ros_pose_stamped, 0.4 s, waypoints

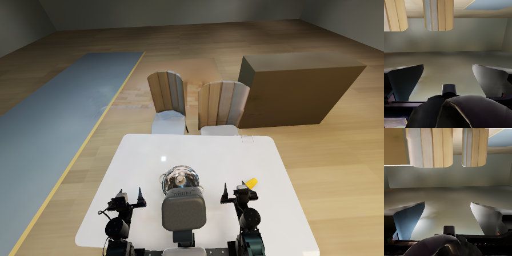R 249 -249 355, 100 3 -9, -3 100 2, 85. L 251 263 355, 100 5 -7, -5 100 1, 85. Camera -52 -47 1088, 69 -1 -72, -5 -100 -3
right_pose: {position: {x: 0.2494, y: -0.2490, z: 0.3548}, orientation: {x: -0.005, y: 0.738, z: 0.018, w: 0.674}}
right_gripper: {position: 0.0850}
left_pose: {position: {x: 0.2506, y: 0.2625, z: 0.3545}, orientation: {x: -0.016, y: 0.730, z: 0.021, w: 0.683}}
left_gripper: {position: 0.0850}

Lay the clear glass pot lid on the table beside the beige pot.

left_pose: {position: {x: 0.2977, y: 0.1796, z: 0.3360}, orientation: {x: 0.114, y: 0.839, z: -0.059, w: 0.529}}
